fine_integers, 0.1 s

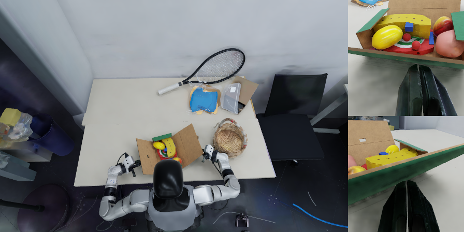R 277 -143 89, 41 91 -8, 91 -41 -1, 0. L 225 159 86, 41 -86 -30, -90 -43 0, 0. Camera -118 -13 1174, 50 -2 -86, -5 -100 -1
27736,-14282,8921,-15893,-10152,-14588,0,22548,15883,8610,17934,-11341,13227,0

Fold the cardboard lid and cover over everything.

27381,-11843,11050,-15336,-10408,-14396,0,22903,14131,10138,17561,-11666,13204,0
